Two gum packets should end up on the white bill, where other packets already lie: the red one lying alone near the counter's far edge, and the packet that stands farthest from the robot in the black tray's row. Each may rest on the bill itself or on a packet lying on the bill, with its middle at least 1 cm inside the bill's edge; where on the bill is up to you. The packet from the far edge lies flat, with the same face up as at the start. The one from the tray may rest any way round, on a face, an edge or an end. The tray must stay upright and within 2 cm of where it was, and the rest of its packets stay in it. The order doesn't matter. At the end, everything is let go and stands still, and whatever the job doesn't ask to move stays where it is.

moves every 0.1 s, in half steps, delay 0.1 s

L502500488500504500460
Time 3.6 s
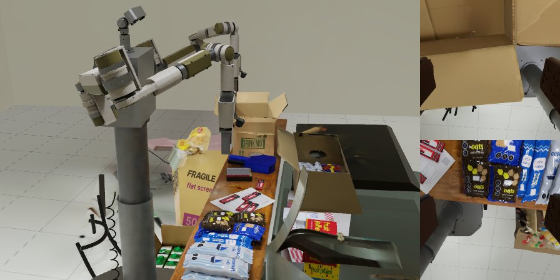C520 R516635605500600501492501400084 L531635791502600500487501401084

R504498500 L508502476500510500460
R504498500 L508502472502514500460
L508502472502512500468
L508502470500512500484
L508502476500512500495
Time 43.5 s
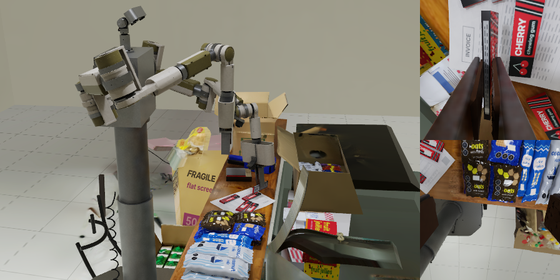C520 R516635605500600501492501400084 L553701673511599488431516570006

L500520492
L498512494
L498512496
L500514498
L500516500
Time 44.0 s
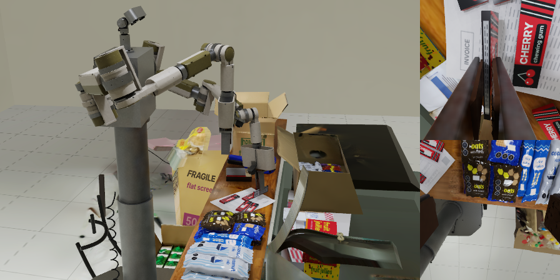C520 R516635605500600501492501400084 L553705672511599488431516571006

L500510500
L498510500
L498510498
L500508500
L500502500500502500535
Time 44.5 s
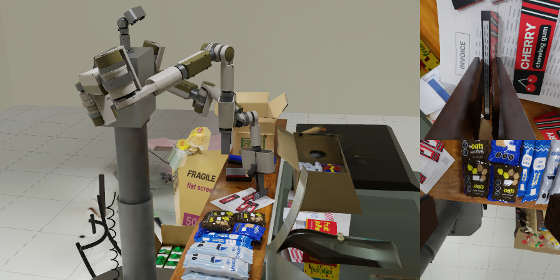C520 R516635605500600501492501400084 L553708672511599488431516571006

L500500498500502500535
L500500500500500500519
hold
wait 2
L500480500
L500460500
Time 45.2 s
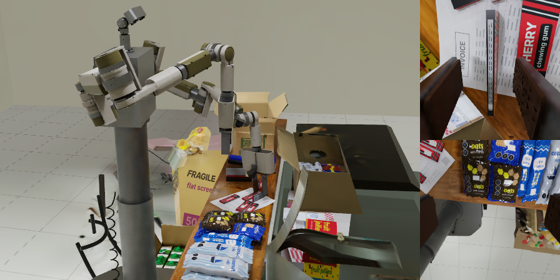C520 R516635605500600501492501400084 L553708672510599488432516571040

L502472498
L502492500
hold
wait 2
L500498512502494502500
L502498524502486504500
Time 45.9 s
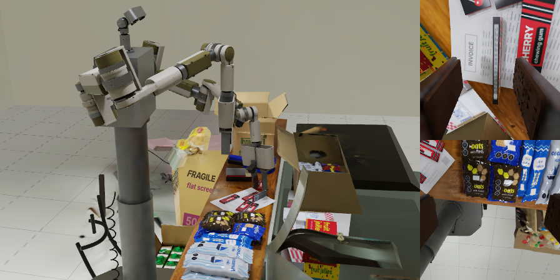C520 R516635605500600501492501400084 L553703671511599488431516571040

L504496528502484504500
L504496530502484502500
L502498518500492502500
L502498518500492502500
L502496524502486502500
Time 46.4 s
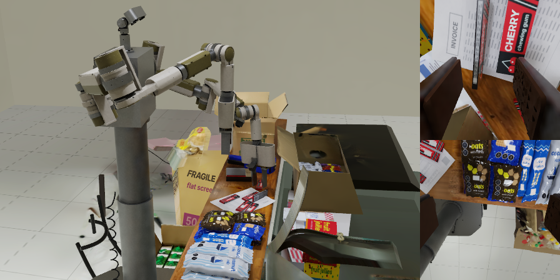C520 R516635605500600501492501400084 L553703678509599491423513562040

L502496530504484504500
L502496530502484504500
L502498516500490502500
L504498518502492502500
L502494524502486504500
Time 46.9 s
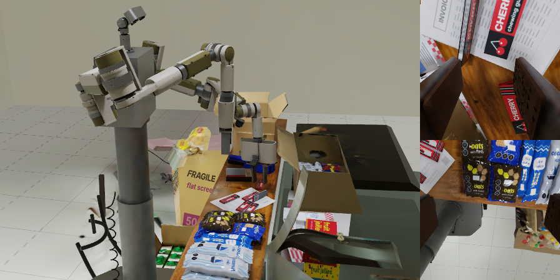C520 R516635605500600501492501400084 L553702684507600494415509553040

L502492528502484504500
L502494528502486502500
L502496516502490502500
L502494514502492502500
L502490516500490502500
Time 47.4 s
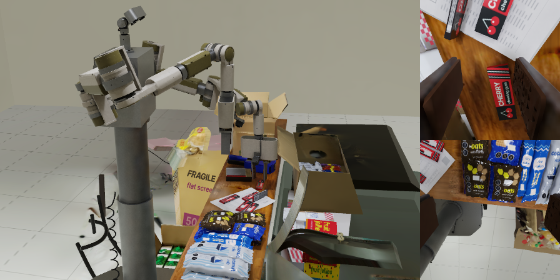C520 R516635605500600501492501400084 L554701690505600496409506542040

L502490518500488502500
L504492518502490502500
L502492514502492502500
L500492512500492502500
L502494510500494502500
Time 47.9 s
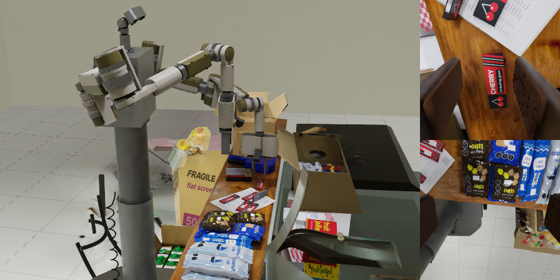C520 R516635605500600501492501400084 L554699693503600497406504534040

L502482526502482504500
L501470540504472506500
L504480528502484504500
L504494508
hold
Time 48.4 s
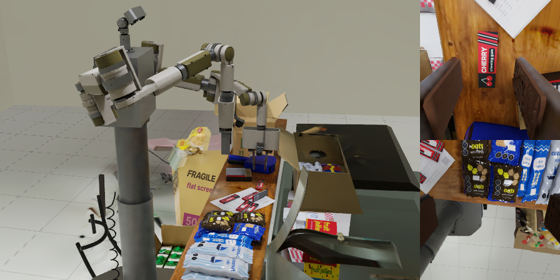C520 R516635605500600501492501400084 L554694700500600500402500520040

hold
L502512500
L502524500500502500500
L502528502500504500500
L502528502502504500500
L502530502502504500500
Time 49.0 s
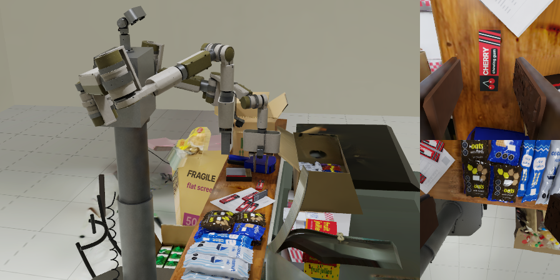C520 R516635605500600501492501400084 L555698700500600500402500521040

L500518498
L500518500
L500526500
L498530500
L498528500
